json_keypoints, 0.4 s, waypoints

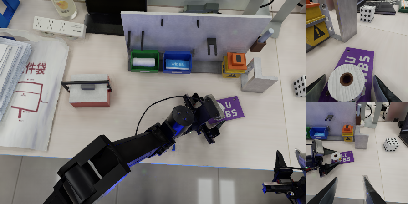R 234 -296 207, 86 7 -50, 8 -100 0, 42. L 386 -183 22, 46 -82 -34, -87 -49 -1, 74. Camera 162 13 759, 31 1 -95, 5 -100 1
{"right": {"points": [130.5, -304.6, 267.5, 231.4, -265.1, 207.2, 236.5, -327.2, 207.3]}, "left": {"points": [330.6, -84.9, 62.7, 345.2, -206.4, 22.2, 427.2, -160.3, 22.7]}}

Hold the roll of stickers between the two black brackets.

{"right": {"points": [130.5, -304.6, 267.4, 231.4, -264.8, 207.1, 236.6, -327.6, 207.3]}, "left": {"points": [330.9, -84.3, 60.6, 346.2, -205.8, 20.3, 428.0, -159.0, 20.4]}}
